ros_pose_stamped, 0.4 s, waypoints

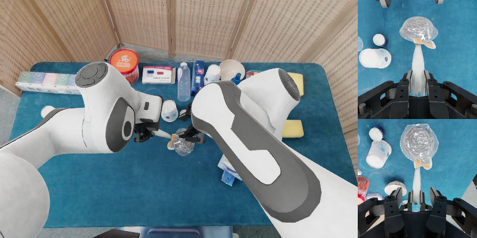R 456 29 246, -4 57 -82, -100 -6 0, 47. L 449 135 188, 1 -24 -97, -100 0 -1, 19. Camera 243 21 854, 36 4 -93, 13 -99 1
right_pose: {position: {x: 0.4562, y: 0.0293, z: 0.2456}, orientation: {x: -0.696, y: 0.653, z: 0.219, w: 0.204}}
right_gripper: {position: 0.0470}
left_pose: {position: {x: 0.4490, y: 0.1350, z: 0.1879}, orientation: {x: 0.701, y: -0.703, z: 0.089, w: 0.081}}
left_gripper: {position: 0.0192}

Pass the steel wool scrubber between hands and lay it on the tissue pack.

right_pose: {position: {x: 0.4562, y: 0.0288, z: 0.2465}, orientation: {x: -0.696, y: 0.653, z: 0.218, w: 0.205}}
left_pose: {position: {x: 0.4508, y: 0.1238, z: 0.1891}, orientation: {x: 0.709, y: -0.693, z: 0.091, w: 0.093}}
left_gripper: {position: 0.0004}
